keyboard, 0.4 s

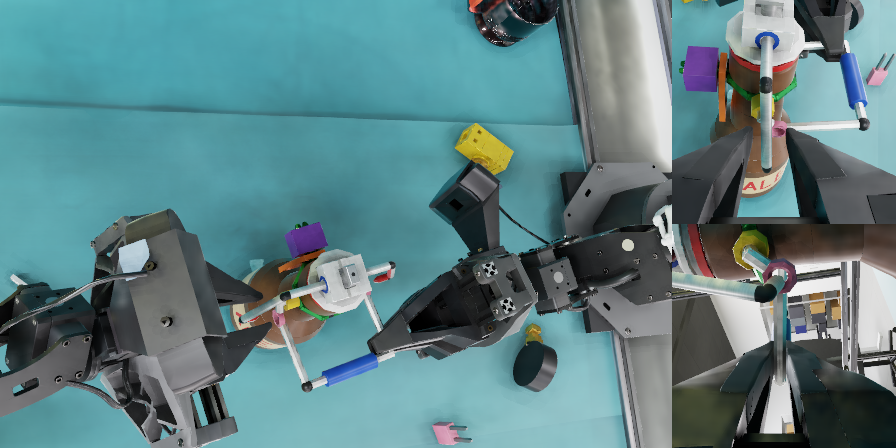R 263 553 50, -94 -1 -34, 5 99 -16, 2. L 150 531 65, 89 39 23, 30 -13 -94, 17. Camera 696, 36 90 23, 93 -37 0

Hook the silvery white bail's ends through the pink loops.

R> x2 L> s1 x14
